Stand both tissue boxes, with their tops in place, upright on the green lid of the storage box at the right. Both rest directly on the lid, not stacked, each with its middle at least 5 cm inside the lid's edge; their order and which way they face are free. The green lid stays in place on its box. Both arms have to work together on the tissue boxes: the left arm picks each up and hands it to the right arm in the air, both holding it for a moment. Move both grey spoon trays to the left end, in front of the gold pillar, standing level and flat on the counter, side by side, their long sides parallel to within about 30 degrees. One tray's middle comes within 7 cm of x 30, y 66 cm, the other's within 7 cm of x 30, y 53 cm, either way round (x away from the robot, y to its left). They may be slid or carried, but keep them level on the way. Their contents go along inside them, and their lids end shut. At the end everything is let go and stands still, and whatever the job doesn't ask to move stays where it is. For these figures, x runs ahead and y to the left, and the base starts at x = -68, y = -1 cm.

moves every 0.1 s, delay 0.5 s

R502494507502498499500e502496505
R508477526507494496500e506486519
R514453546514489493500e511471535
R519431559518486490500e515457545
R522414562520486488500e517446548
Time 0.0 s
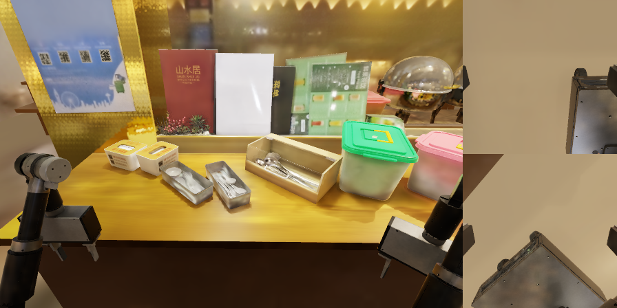C528 R604636329501600499570499429082e583637292 L395635350501600500600499497082e392633300 E500528

R522407555521487487500e518442544
R519410544519488487500e517445535
R516425530514491489500e514453526
R510453516508496493500e508470515
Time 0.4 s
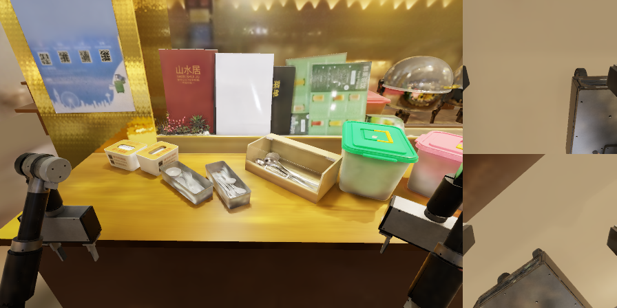C528 R608621343507599514579503438082e586628302 L395635350501600500600499497082e392633300 E500528

R504482506503499497500e503490505
R501498502
R501501501
hold
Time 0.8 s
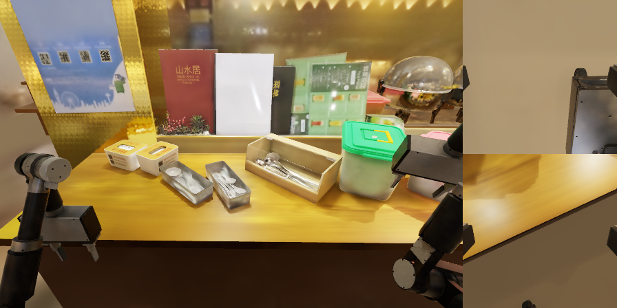C528 R617583364519588544590502456082e592606319 L395635350501600500600499497082e392633300 E500528

hold
R501502501
hold
hold
